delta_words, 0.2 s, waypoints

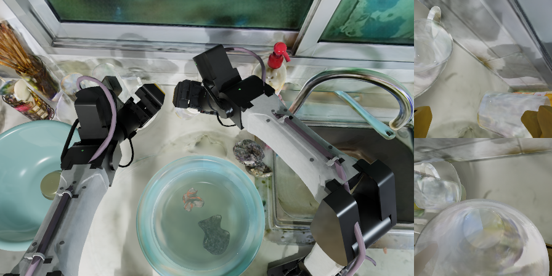R -24 596 343, -41 81 43, 90 43 5, 75. L -145 579 323, 32 54 78, 65 -72 24, 86. Camera 754, 1 93 37, 100 -1 0

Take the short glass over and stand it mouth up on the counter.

R right 27 down 13 away 31 tipaway 3 ccw 12 tipright 22 close 41 L left 18 down 28 away 14 tipnear 6 ccw 2 tipleft 24 close 1
